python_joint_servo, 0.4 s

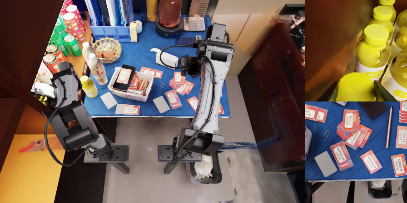R joints -13 76 97 -85 -6 -11, 268 -222 298, 45 0 -89, -2 -100 -1, 98. L joints 26 81 58 -58 -65 -78, 161 421 194, -32 85 -42, 94 35 -1, 37. Camera -174 -39 869, 47 -1 -88, 0 -100 1
right.servo_j([-0.230, 1.329, 1.691, -1.475, -0.100, -0.191])
right.gripper.move(0.098)
left.servo_j([0.448, 1.408, 1.016, -1.006, -1.128, -1.369])
left.gripper.move(0.037)

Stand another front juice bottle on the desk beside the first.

left.servo_j([0.450, 1.398, 1.048, -1.023, -1.168, -1.369])
left.gripper.move(0.000)
